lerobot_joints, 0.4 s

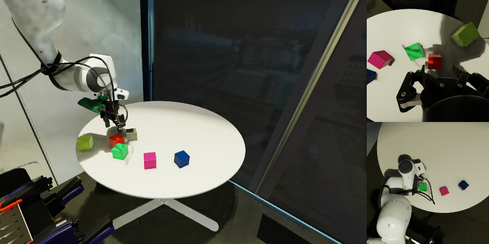R joints 17 28 6 -124 -8 152 23, 519 215 93, 0 0 -100, -11 99 0, 89. Camera 212 -416 509, 72 51 -47, 61 -78 9
{"j1.pos": 16.9, "j2.pos": 28.2, "j3.pos": 5.6, "j4.pos": -124.2, "j5.pos": -7.9, "j6.pos": 151.9, "j7.pos": 23.4, "grip.pos": 100}

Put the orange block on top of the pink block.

{"j1.pos": 17.4, "j2.pos": 28.9, "j3.pos": 5.1, "j4.pos": -123.5, "j5.pos": -8.5, "j6.pos": 152.0, "j7.pos": 24.3, "grip.pos": 100}
